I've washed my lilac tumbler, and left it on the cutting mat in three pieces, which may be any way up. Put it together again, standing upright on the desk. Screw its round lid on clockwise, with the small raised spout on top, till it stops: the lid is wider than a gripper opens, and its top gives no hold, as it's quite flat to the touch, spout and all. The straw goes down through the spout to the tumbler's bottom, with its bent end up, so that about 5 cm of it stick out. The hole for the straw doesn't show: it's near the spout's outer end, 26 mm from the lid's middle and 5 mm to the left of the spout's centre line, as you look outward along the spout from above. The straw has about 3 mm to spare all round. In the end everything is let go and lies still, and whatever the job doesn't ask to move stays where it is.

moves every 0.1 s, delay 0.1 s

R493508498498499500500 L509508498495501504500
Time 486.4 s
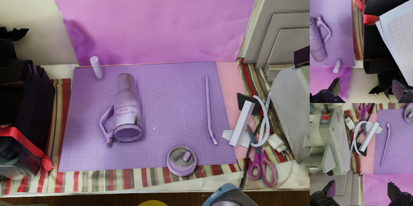C559 R583611341501588547400500502087 L397609340499588548400500497087

R486517497495498499500 L518516495489503507500
R473531495492497499500 L534528492483506516490
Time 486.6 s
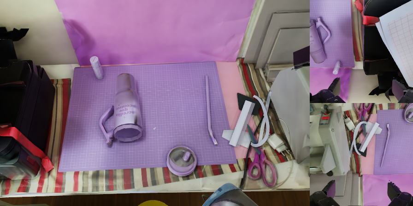C559 R582613341501589546400500501087 L398610340497589545400498498087

R467539494490496498500 L541535490481508521490
R458550491487495499500 L550542489483511530483
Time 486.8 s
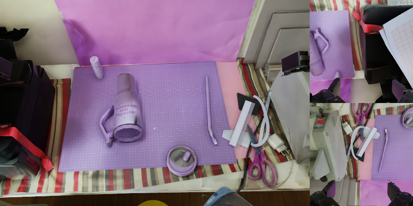C559 R577618340501591541400501499087 L404616338489593535401488503082

R454555490485494498500 L551543489485512533492
R450559489484494498500 L553544489493516537486
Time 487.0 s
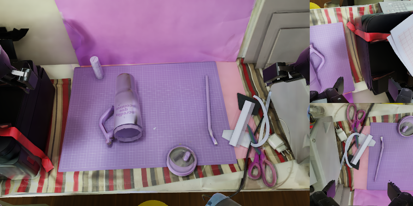C559 R570627338500594533400502496087 L413623336474593526405470512074

R450559489484494498500 L552543490498519537493
R450559489484494498500 L550542491505523535487
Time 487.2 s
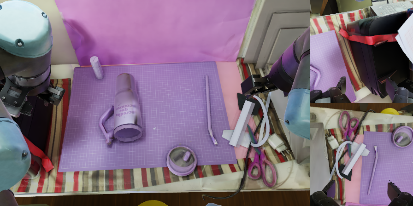C559 R561638337500597524400502492087 L422631334456586526416450522067

R450559489484494498500 L549540492508525534493
R450559489484494498500 L547538492513527530488
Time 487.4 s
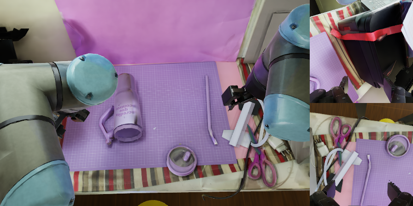C559 R552648335501599514401502488087 L431639332443573536433432532060

R450559489484494498500 L547536493515528528494
R451559489484494498500 L545534493517530523489
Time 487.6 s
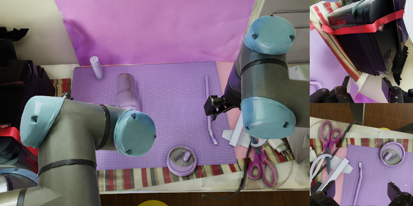C559 R543659333501600504401502484087 L440646331438558552454419535054

R450560489485494497500 L544533493517531521494
R452560490486494498500 L542532493517533517490
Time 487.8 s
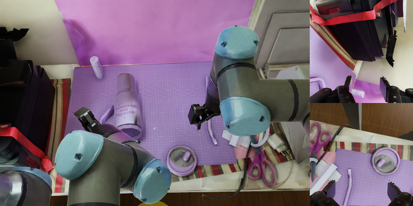C559 R534670331503600494402501480087 L448652329442543569473410533048

R453561490488495498500 L542532494517533515495
R461557493492497499500 L543538496517534513490
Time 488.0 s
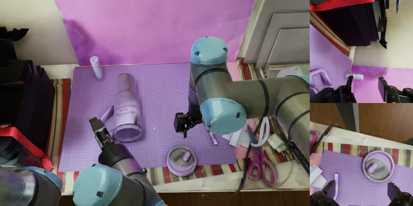C559 R525680330504599486403501476087 L455658328454529584489404527043

R468554496495498499500 L544543497516534512495
R479540499 L537552502511525508494
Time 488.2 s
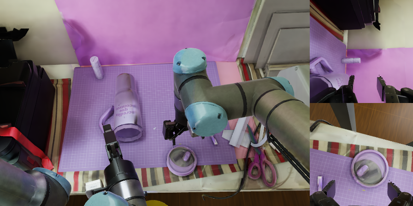C559 R518691329505598481403500475087 L463665327471516594501402517038

R485529499 L529556505507515505500
R493513499 L517547508503505502500
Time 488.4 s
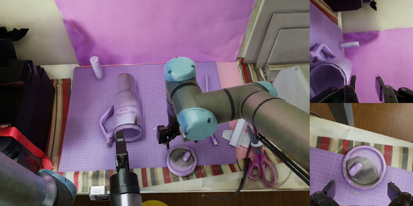C559 R515698329506598480403500474087 L470674327486509599508401510036

R497506499 L510534506
L504516504
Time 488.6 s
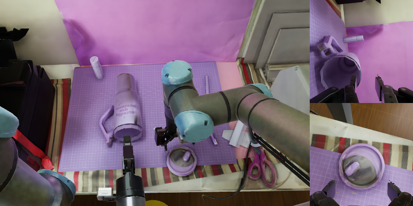C559 R513700329506598480403500474087 L473682329489506599510401508035

L502507501
hold
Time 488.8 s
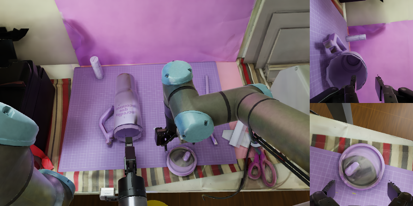C559 R513700328506598480403500474087 L473685329489506599510401507035

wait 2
R500508499500501500500 L499498508499500499500
R501517499 L498497517499500498500
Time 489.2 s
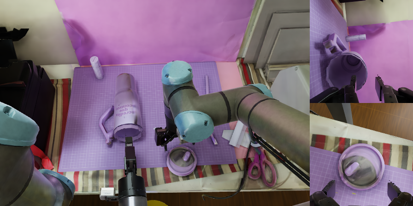C559 R513700328506598480403500474087 L473685329489506599510401507035

R501523499 L496497526498500498500
R501521500500501500500 L496498527
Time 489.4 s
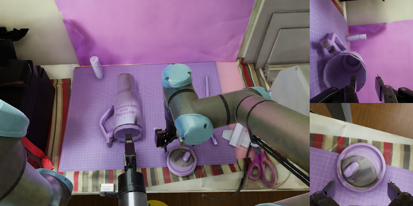C559 R513704328505598480403500475087 L473685333489507599509401508035

R501518501 L496499527
R501516501 L496501525
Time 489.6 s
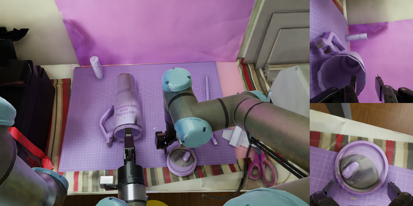C559 R513707328505598480403500475087 L473684338489508599508401509035

R501514500 L496502522
R500513500 L496502520
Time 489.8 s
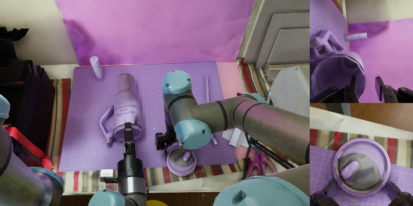C559 R513710328505598480403500475087 L472685342489508599508401509035

R500508500500500500483 L498501512500500500464
R500504501500500500483 L499501506500500500464
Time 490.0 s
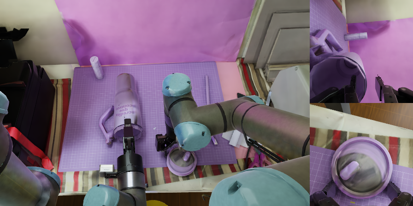C559 R514712328505598480403500475087 L472685345489508599508401509035

R500501500500500500484 L500500500500500500465
R500500500500500500490 L500500500500500500481
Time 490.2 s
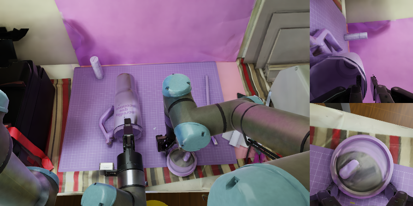C559 R513713328505598480403500475080 L472685346489509599508401509012

R500500500500500500490 L499500500500500500493
R501500500500500500490 L500500500500500500493
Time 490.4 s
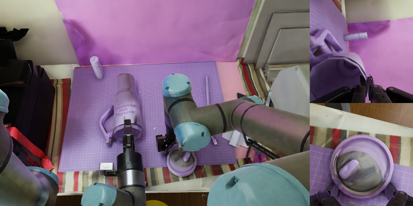C559 R513713328505598480403500475080 L471685346489508599508401509007

L500500500500500500493
hold
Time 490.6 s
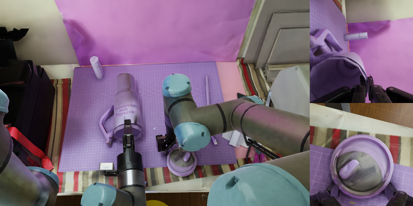C559 R513713328505598480403500475080 L471685346489509599508401509007

hold
hold
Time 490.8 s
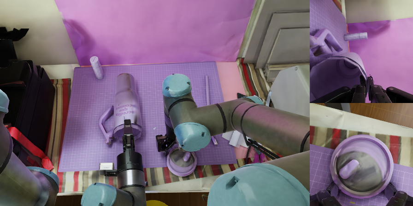C559 R513713328505598480403500475080 L471685346489509599508401509007

R500496500 L500495503498500499493
R500492500 L499490505495500499493
R500485500 L498485508493500499493
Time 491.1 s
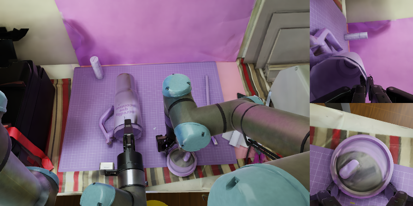C559 R514712328505598480403500475080 L472684347489510599507401511007

R500480501 L498485508492500500493
R500474502500502500490 L498484510491500500493
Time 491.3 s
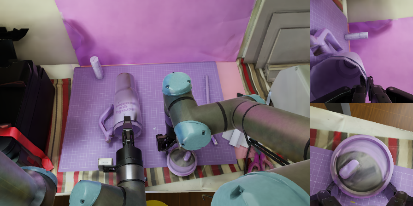C559 R514710328505598479403500475080 L472681348489515598507401515007

R501470502500503500490 L498484510491500500493
R502465504501512500490 L497481514489500499493
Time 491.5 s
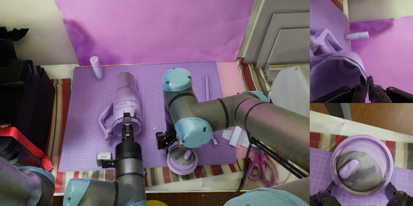C559 R514705328505598479403500476080 L471678350489520597507402521007

R504462506501520500490 L497478516487500498493
R506463509501530500490 L496472524482500498493
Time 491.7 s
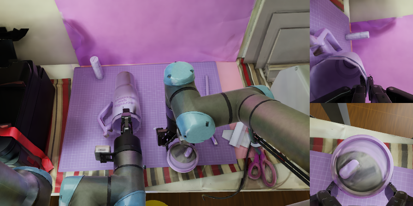C559 R514699328504598479401500483080 L471675352489527596506404528007

R507466510500533500490 L496468529479500498493
R508470511500536500490 L494463541474500497493
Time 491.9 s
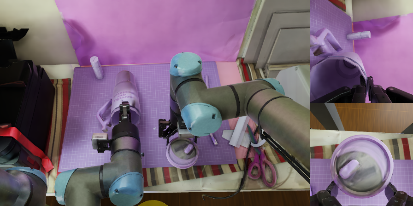C559 R515693330500598479400500502080 L471670356490538592505408538007

R508470511500537500490 L493461547471500496493
R508471511501537500490 L492464555469500496493
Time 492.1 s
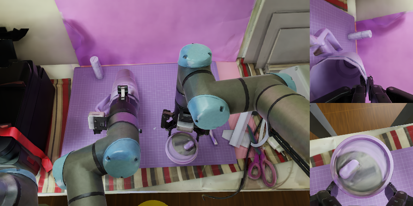C559 R516689331496598479402500519080 L470665361490548587504413549007

R508471511501537500490 L492469557469500496493
R508472511500536500490 L492475561469501496493
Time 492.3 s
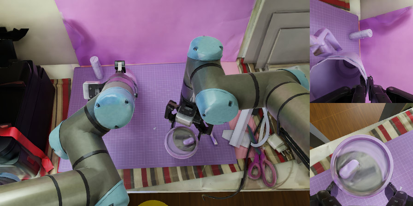C559 R518682333491598481411500546080 L469657373492568573501427569007

R508471511500536500490 L492479560468503497493
R508471510500536500490 L495483555469510498493
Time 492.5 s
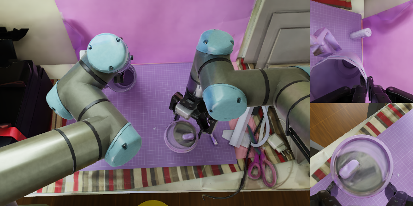C559 R519678335487598484424500565080 L467652384494581558500442582006

R508471510501537500490 L498485549471516499493
R508472510500536500490 L507491536475526502493
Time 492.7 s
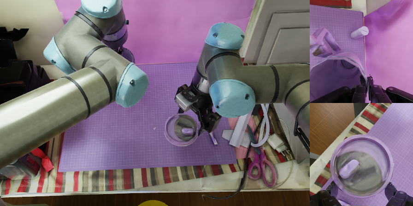C559 R520673336483598487441501580080 L467649394498591541505459591006

R507472511500535500490 L514495528478533503493
R507475510500531500490 L525502512482542505493
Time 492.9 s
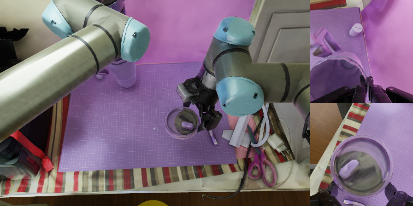C559 R522668338481598491460501592080 L468647401502597526521474594006

R507478508501528500490 L531504506484545505493
R505483506501521500490 L538507491489548506493
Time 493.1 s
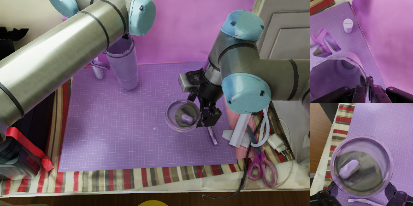C559 R523664340480598495479501598080 L473648403505599514546485588006

R504486505500517500490 L540506484491549506493
R503488505500512500490 L539506471495551506493
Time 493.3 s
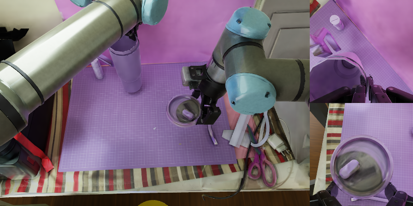C559 R524661340479598498490500599080 L478648402504600507565492576006

R504489504500512500490 L538505467496553505493
R502493503501507500490 L532506462498550503493
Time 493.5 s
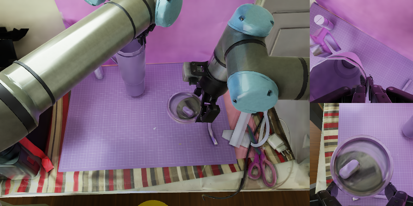C559 R524659341479598499499501600080 L487650396501600501589498545006

R501496502500504500490 L526504462499547501493
R500498502 L517502469500535500493
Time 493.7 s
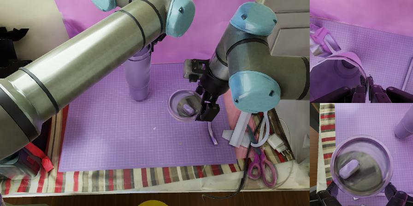C559 R525658341479598500504500600080 L492651389500600500599500515006

R500499501 L513501478500526500493
L506500490500512500493
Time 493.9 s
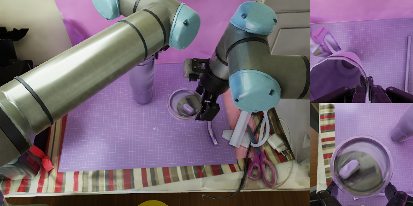C559 R525658342479598500504501600080 L495651384500600499600500493006

L503500495500506500493
hold
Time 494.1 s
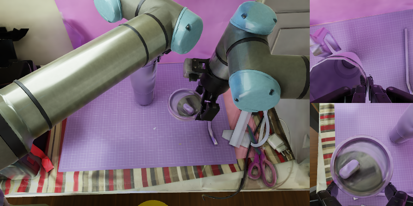C559 R525658342479598500504501600080 L496652382500600499599500485006

hold
hold
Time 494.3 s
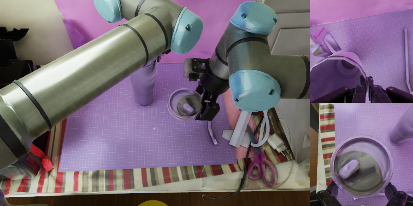C559 R525658342479598500504501600080 L496652382500600499599500485006

hold
L499501500500500498493
L498503500500500496493
L498505500500500496493
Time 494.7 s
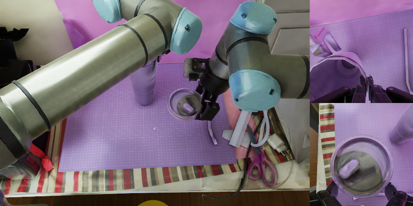C559 R525658342479598500504501600080 L496652382501600499599499485006

L498505500
L499504500
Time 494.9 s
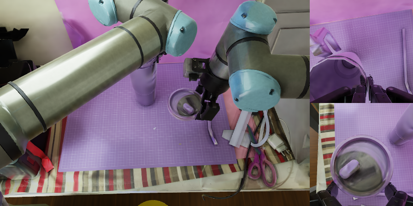C559 R525658342479598500504501600080 L496653382503600499599496485006

L499503500
L500501501500500499528
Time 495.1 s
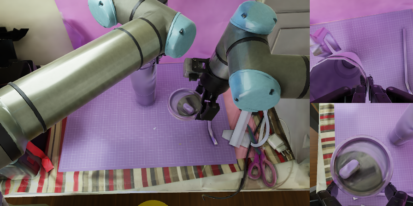C559 R525658342479598500504501600080 L496654381504600499599496485006

L499501500500500499528
L499501500500500499528
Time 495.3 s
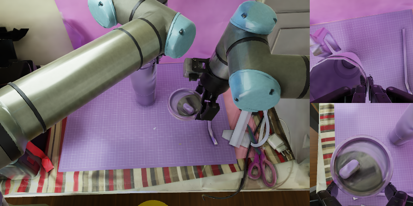C559 R525658342479598500504501600080 L496654382504600500599496485012

L499501500500500500517
hold
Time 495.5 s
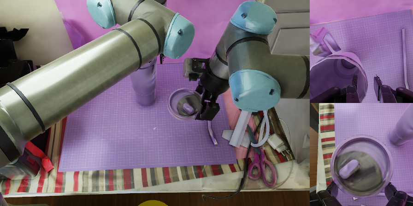C559 R525658342479598500504501600080 L496654382505600500599495485032

hold
hold
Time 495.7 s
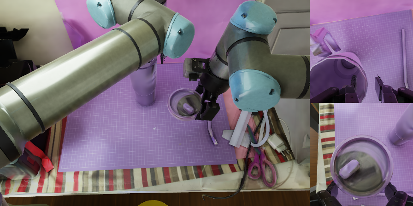C559 R525658342479598500504501600080 L496653382505600500599495485034

hold
L500491500
L500480500
L496462496502500500500
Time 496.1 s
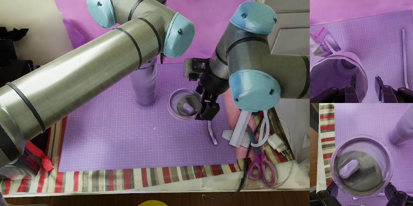C559 R525658342479598500504501600080 L496652382504600499599496485034

L491451491504501499500
L475462475511504496514
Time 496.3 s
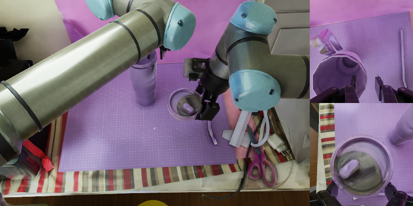C559 R525658342479598500504501600080 L495648382504600500599496485034

L463480463517506494514
R496495506500503500490 L453497453523507493525
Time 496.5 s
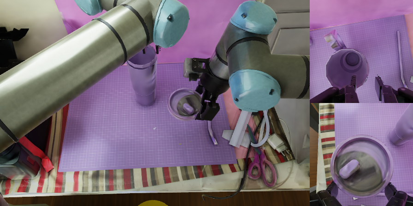C559 R525658342479598500504501600080 L492639379506600504598495483034

R491489513500507500490 L454498454524507493512
R482479527500514500490 L460512461526508493521
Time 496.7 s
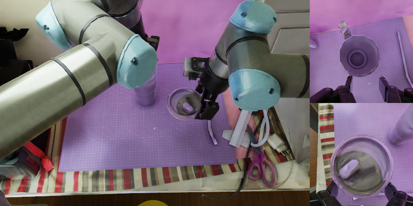C559 R524657343479598501506501600080 L481639369512597521597493477053

R476473535500519500490 L466523469527509492511
R469465546500524500490 L480540486525508492516
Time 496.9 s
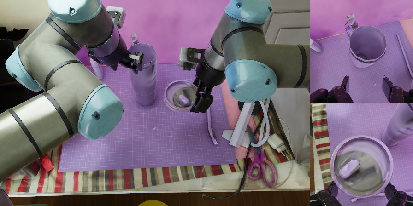C559 R521653348479598503515501599080 L474641362518592535595493471064

R465462551500527500490 L490547496523508493507
R462470544500523500490 L502553508519506494509
